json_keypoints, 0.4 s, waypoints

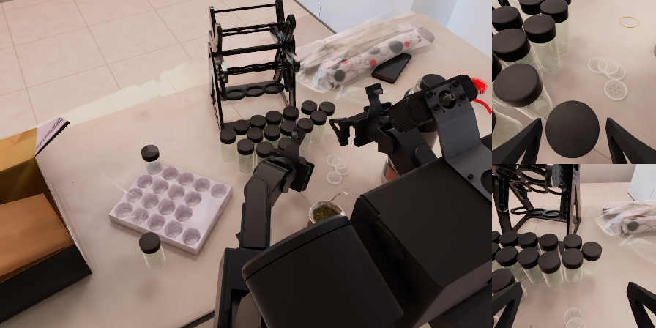R 439 -238 181, 93 -1 -38, -2 -100 -2, 99. L 430 -90 91, 41 -71 -58, -86 -50 1, 59. Camera -118 344 897, 58 -30 -76, -47 -88 0
{"right": {"points": [327.5, -237.0, 226.5, 439.9, -179.0, 182.5, 437.4, -298.0, 180.3]}, "left": {"points": [380.6, -5.5, 160.0, 395.8, -110.3, 91.1, 463.6, -70.6, 90.6]}}

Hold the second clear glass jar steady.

{"right": {"points": [327.4, -239.2, 227.5, 439.8, -181.2, 183.4, 437.4, -300.2, 181.3]}, "left": {"points": [379.0, -2.4, 149.1, 395.1, -111.9, 87.1, 466.2, -70.5, 86.9]}}
